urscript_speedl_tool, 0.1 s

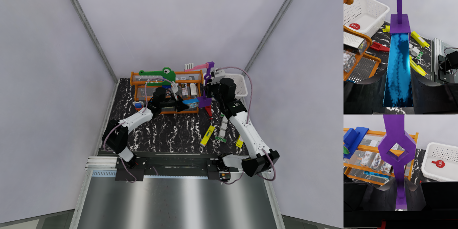R 195 616 528, -29 29 91, 96 5 28, 16. L 88 714 472, 97 14 21, 24 -26 -93, 37. Camera 975, -1 87 49, 100 1 0

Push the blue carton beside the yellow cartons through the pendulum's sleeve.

speedl(in_tool([-0.003, -0.067, -0.003, 0.00, 0.00, 0.00]), a=5) # right
rq_move(255) # right
speedl(in_tool([0.004, -0.007, -0.005, 0.00, 0.00, 0.00]), a=5) # left
rq_move(174) # left
